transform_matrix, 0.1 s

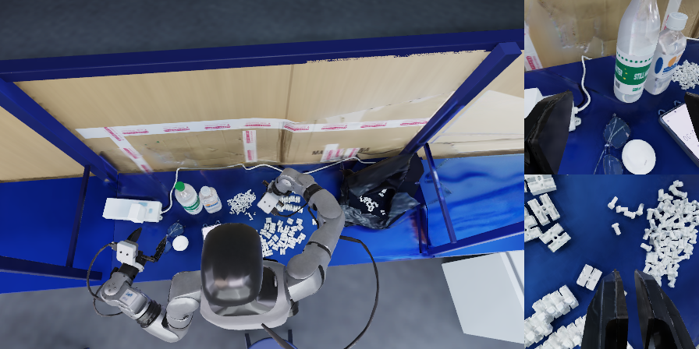R 284 -63 53, -12 47 -88, 62 72 30, 10. L 163 281 181, 89 -36 -29, -37 -93 4, 80. Camera -34 -40 1026, 40 -2 -91, -7 -100 0
right matrix: -0.774 0.622 -0.119 0.284 0.509 0.723 0.467 -0.063 0.377 0.301 -0.876 0.053; gripper: 0.010
left matrix: 0.281 -0.368 0.886 0.163 -0.069 -0.929 -0.364 0.281 0.957 0.041 -0.286 0.181; gripper: 0.080

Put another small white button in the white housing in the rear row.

right matrix: -0.520 0.847 -0.110 0.281 0.623 0.464 0.629 -0.056 0.585 0.258 -0.769 0.058
left matrix: 0.280 -0.368 0.886 0.163 -0.070 -0.929 -0.364 0.281 0.957 0.040 -0.286 0.181
